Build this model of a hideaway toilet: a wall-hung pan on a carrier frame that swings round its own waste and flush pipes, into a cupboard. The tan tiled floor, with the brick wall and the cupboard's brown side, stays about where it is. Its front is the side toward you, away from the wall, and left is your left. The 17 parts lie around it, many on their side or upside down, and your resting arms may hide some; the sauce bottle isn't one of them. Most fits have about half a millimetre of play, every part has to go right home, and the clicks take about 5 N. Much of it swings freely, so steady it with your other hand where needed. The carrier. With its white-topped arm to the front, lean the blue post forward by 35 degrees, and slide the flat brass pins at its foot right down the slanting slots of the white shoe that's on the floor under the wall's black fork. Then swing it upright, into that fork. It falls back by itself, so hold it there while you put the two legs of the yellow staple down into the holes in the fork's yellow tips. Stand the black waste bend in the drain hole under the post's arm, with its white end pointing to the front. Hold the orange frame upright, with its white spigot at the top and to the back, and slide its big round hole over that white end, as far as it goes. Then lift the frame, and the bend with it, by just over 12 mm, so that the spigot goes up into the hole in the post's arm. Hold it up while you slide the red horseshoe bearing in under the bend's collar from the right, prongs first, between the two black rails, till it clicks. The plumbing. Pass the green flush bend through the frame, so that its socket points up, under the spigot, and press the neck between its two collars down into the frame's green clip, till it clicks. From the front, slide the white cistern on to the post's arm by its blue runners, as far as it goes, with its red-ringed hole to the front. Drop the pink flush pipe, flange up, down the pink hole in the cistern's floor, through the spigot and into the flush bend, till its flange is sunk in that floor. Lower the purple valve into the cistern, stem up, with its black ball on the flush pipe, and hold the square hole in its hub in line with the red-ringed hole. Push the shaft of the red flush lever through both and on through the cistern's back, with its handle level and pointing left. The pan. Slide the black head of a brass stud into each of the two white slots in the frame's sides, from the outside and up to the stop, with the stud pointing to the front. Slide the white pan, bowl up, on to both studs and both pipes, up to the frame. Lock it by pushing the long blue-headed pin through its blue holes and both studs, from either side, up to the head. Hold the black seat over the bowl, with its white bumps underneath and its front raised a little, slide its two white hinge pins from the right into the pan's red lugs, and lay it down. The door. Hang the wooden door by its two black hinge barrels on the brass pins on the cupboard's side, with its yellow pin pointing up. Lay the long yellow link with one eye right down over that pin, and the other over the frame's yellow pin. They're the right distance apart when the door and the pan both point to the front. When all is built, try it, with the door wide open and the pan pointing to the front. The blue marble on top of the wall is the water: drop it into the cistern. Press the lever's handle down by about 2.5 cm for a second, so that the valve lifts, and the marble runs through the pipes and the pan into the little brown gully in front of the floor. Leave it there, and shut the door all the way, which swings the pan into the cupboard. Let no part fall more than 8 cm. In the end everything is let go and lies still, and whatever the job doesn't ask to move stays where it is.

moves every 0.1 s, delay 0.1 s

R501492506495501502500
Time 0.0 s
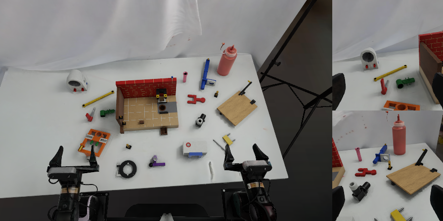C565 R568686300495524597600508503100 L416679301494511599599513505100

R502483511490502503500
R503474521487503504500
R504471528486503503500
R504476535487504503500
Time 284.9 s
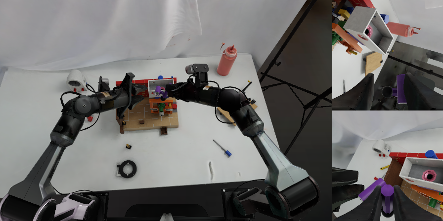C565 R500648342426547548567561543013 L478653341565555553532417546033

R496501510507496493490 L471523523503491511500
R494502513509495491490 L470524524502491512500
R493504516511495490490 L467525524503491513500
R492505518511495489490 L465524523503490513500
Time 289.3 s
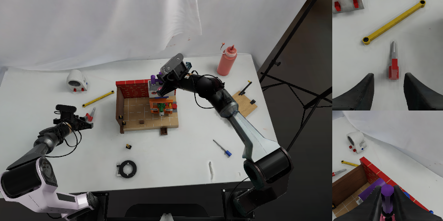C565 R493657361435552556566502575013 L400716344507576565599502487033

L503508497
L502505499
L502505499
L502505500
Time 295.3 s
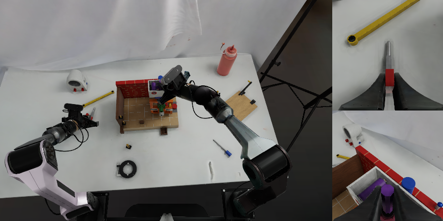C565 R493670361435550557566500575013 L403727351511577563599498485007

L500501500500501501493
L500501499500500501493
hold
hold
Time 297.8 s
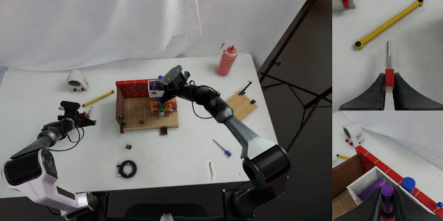C565 R493670361435550557566500575013 L402719350510578562599500484007

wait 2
L507491503503501498493
L515483507506502496493
L524470511510503493493
L531462513512504491493
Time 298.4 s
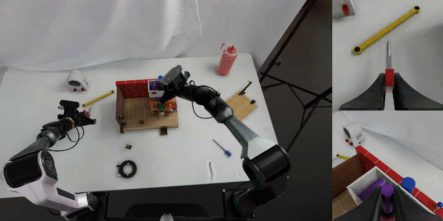C565 R493670361435550557566500575013 L404715351512575565599498484007

L538454513514506489493
L541449512516507488493
L542444510517507487493
L541442508517507487493
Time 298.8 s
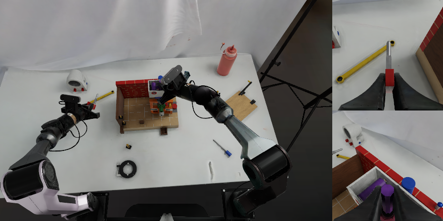C565 R493670361435550557566500575013 L415700355524561575597489478007

L540441504517508488493
L539441501517508488493
L538440498518508488493
L537439495518509488493
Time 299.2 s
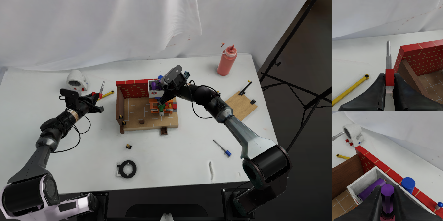C565 R493670361435550557566500575013 L427681357537542583593482468007

L536438491518509488493
L534438488518509488493
L533441485517509487493
L532444483516509487493
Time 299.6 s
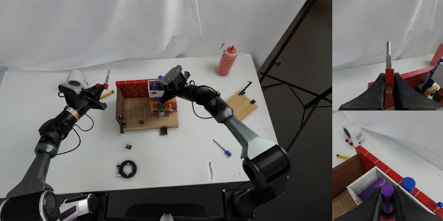C565 R493670361435550557566500575013 L438661355548519585587477456007

L532466485508508484493
L532487489500508481493
L531503491493507480493
L531511492489507479493
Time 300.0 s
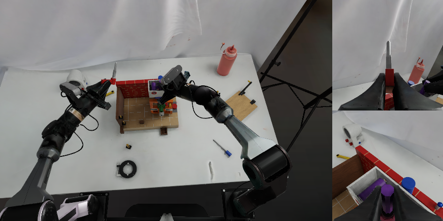C565 R493670361435550557566500575013 L448649351557502582578468446007

L530515492487507478493
L529517492486506478493
L527518492485506479493
L526518492485506480493
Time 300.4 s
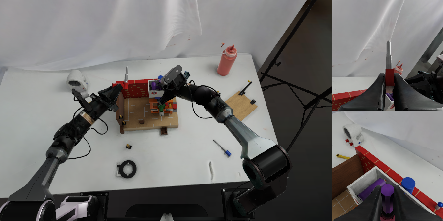C565 R493670361435550557566500575013 L458652348563497578564446446007

L526518491485505480493
L525519489484505480493
L524520489484504480493
L523521489483504481493
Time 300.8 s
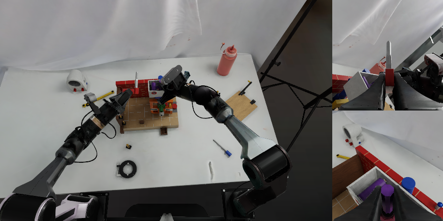C565 R493670361435550557566500575013 L467656344566494575547426452007

L521522488483503481493
L520523487482503482493
L519525486482502483493
L518526486481502483493
